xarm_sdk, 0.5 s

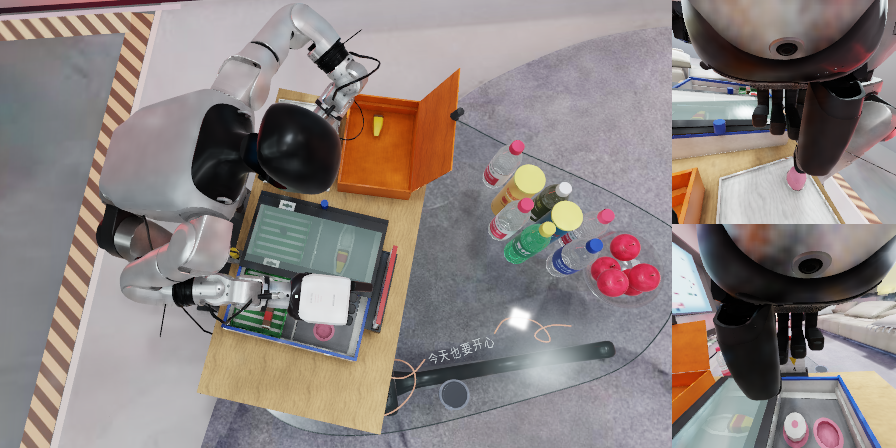R 228 -129 315, 21 31 -93, 96 8 25, 49, tips 7 80 205, -10 182 199, -14 78 131, -32 79 122, -52 87 115. L 35 127 262, -56 26 -79, 51 86 -7, 50, tips -54 -83 192, -71 -185 184, -50 -79 119, -66 -79 108, -83 -83 96. Camera 234 -315 1457, -4 27 -96, 99 16 0
right.set_servo_cartesian([228.1, -129.0, 315.1, 164.9, -16.5, 99.2])
right.set_gripper_position(394)
right.move_thumb(6.8, 80.5, 205.4)
right.move_index(-10.0, 181.6, 199.0)
right.move_middle(-14.3, 78.3, 130.8)
right.move_ring(-31.7, 79.5, 121.8)
right.move_little(-51.5, 87.2, 115.5)
left.set_servo_cartesian([34.6, 127.2, 261.6, -174.9, -37.8, 146.4])
left.set_gripper_position(407)
left.move_thumb(-54.1, -83.0, 191.9)
left.move_index(-71.1, -184.6, 184.4)
left.move_middle(-49.6, -79.1, 119.0)
left.move_ring(-65.6, -78.5, 108.1)
left.move_little(-83.3, -83.5, 95.8)

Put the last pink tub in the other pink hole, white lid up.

right.set_servo_cartesian([244.0, -110.2, 330.3, 153.6, -1.2, 114.7])
right.set_gripper_position(456)
right.move_thumb(6.7, 80.9, 205.6)
right.move_index(-10.0, 180.9, 199.0)
right.move_little(-51.5, 87.2, 115.2)
left.set_servo_cartesian([34.4, 151.0, 257.2, -175.7, -43.8, 152.3])
left.set_gripper_position(405)
left.move_thumb(-54.3, -83.7, 192.2)
left.move_index(-71.1, -184.0, 184.5)
left.move_middle(-49.6, -79.1, 118.9)
